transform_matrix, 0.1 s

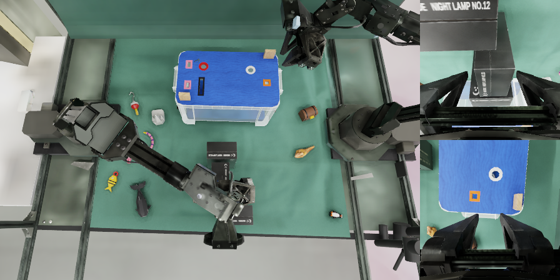R 140 -165 245, -4 45 -89, 100 4 -2, 33. L -204 4 139, 34 2 -94, -2 100 2, 74. Camera -302 24 873, 30 2 -95, 2 -100 -1
right matrix: -0.027 0.999 -0.036 0.140 0.895 0.041 0.445 -0.165 0.446 -0.020 -0.895 0.245; gripper: 0.033
left matrix: -0.938 -0.023 0.345 -0.204 -0.016 1.000 0.023 0.004 -0.345 0.016 -0.938 0.139; gripper: 0.074

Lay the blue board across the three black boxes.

right matrix: -0.001 1.000 -0.017 0.170 0.878 0.009 0.479 -0.164 0.479 -0.015 -0.878 0.243; gripper: 0.032
left matrix: -0.940 0.001 0.340 -0.214 0.005 1.000 0.008 0.005 -0.340 0.009 -0.940 0.149
